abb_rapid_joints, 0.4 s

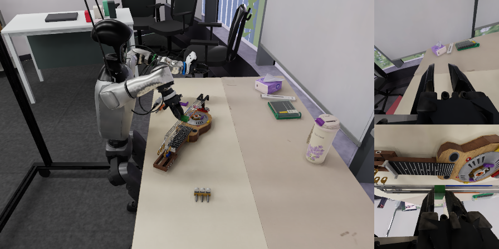R joints -123 -27 105 -39 5 59 71, 244 -27 127, 45 -22 -87, 45 89 0, 20. L joints -16 84 -21 -6 -69 1 25, 375 332 178, 97 20 -14, 15 -94 -30, 28. Camera 257 -963 768, 1 81 -59, 100 -2 0
T_ROB_R: MoveAbsJ [-122.8,-27.5,105.0,-39.4,5.3,59.1,70.6], vmax, fine, tool0;
T_ROB_R: g_MoveTo 19.9;
T_ROB_L: MoveAbsJ [-15.5,83.7,-21.4,-5.9,-69.3,0.7,24.9], vmax, fine, tool0;
T_ROB_L: g_MoveTo 27.6;

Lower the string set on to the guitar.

T_ROB_R: MoveAbsJ [-122.0,-28.0,105.5,-41.5,5.2,61.2,69.6], vmax, fine, tool0;
T_ROB_R: g_MoveTo 5.6;
T_ROB_L: g_MoveTo 28.0;
